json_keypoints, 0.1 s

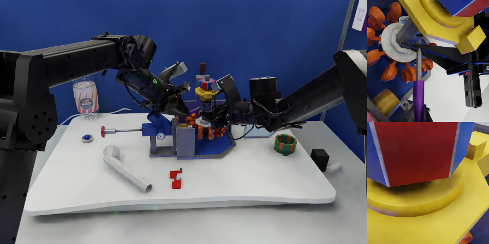R 509 -86 102, 65 71 -27, 74 -67 -1, 24. L 446 -19 133, 19 -71 -68, -59 -64 50, 10. Camera -209 29 465, 88 -6 -48, -7 -100 0
{"right": {"points": [431.3, -171.8, 133.4, 492.6, -71.2, 101.6, 525.2, -100.7, 101.4]}, "left": {"points": [424.2, 65.8, 214.9, 437.8, -28.7, 140.7, 455.1, -9.9, 125.8]}}

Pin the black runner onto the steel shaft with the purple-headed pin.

{"right": {"points": [431.2, -171.5, 133.3, 501.6, -79.0, 101.5, 516.4, -92.5, 101.4]}, "left": {"points": [428.5, 60.3, 215.3, 443.9, -30.9, 138.2, 455.6, -18.2, 128.1]}}
